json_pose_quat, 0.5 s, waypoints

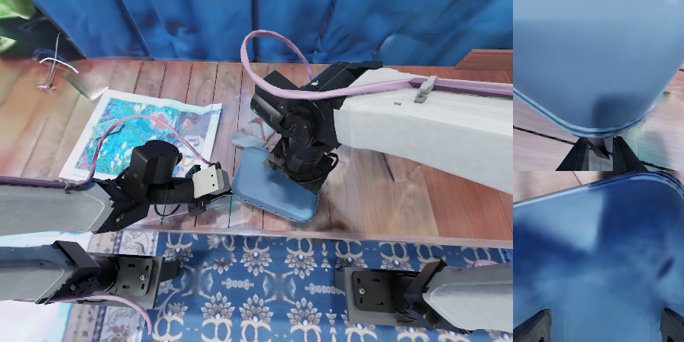R 222 -84 97, 1 0 -100, -51 -86 -1, 62. L 197 72 35, 21 -76 -62, -97 -26 0, 13. Camera 59 -21 529, 36 4 -93, 5 -100 -2
{"right": {"position": [0.222, -0.084, 0.097], "rotation": [0.004, -0.964, 0.266, -0.006], "gripper": 0.062}, "left": {"position": [0.197, 0.072, 0.035], "rotation": [0.264, 0.714, -0.547, 0.347], "gripper": 0.013}}

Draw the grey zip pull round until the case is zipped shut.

{"right": {"position": [0.222, -0.085, 0.073], "rotation": [-0.006, -0.964, 0.266, 0.002]}, "left": {"position": [0.188, 0.068, 0.037], "rotation": [0.216, 0.788, -0.425, 0.390], "gripper": 0.012}}
